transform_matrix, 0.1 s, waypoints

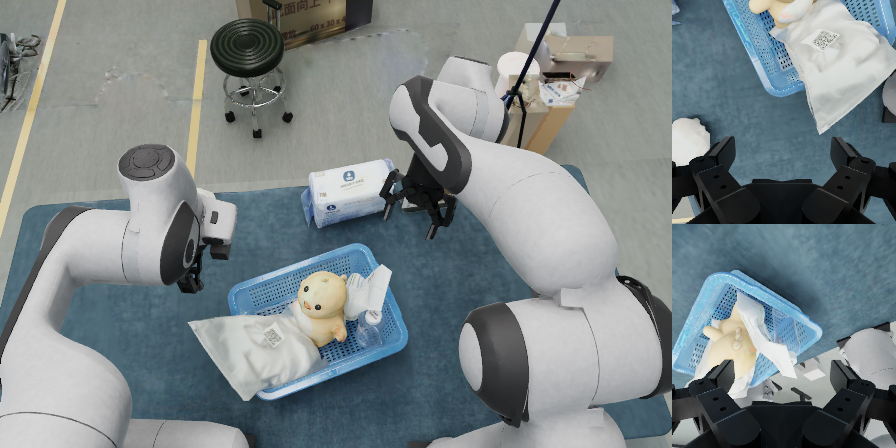R 433 -134 286, -52 21 -83, -48 -87 8, 85. L 329 254 305, -1 2 -100, -100 2 1, 85. Camera -11 4 1142, 46 1 -89, 4 -100 1
right matrix: 0.704 -0.484 -0.520 0.433 -0.441 -0.872 0.214 -0.134 -0.557 0.079 -0.827 0.286; gripper: 0.085
left matrix: -0.019 -1.000 -0.008 0.329 -1.000 0.019 0.019 0.254 -0.019 0.008 -1.000 0.305; gripper: 0.085

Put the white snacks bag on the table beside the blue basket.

right matrix: 0.704 -0.239 -0.669 0.462 -0.110 -0.967 0.230 -0.095 -0.702 -0.088 -0.707 0.258
